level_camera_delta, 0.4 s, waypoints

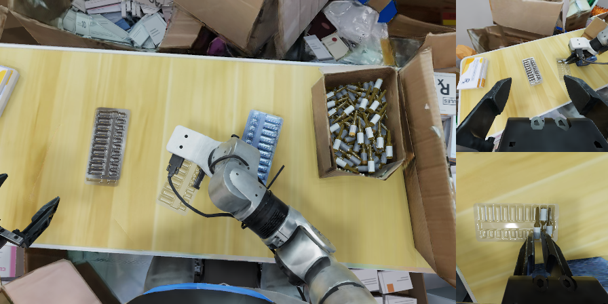R -47 728 142, -36 92 16, 41 0 91, 10. L -281 545 65, 35 58 73, 91 -4 -41, 81. Camera 753, 0 98 22, 100 0 0

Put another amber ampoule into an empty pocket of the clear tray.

R498501497499499500514 L500500500500500500501
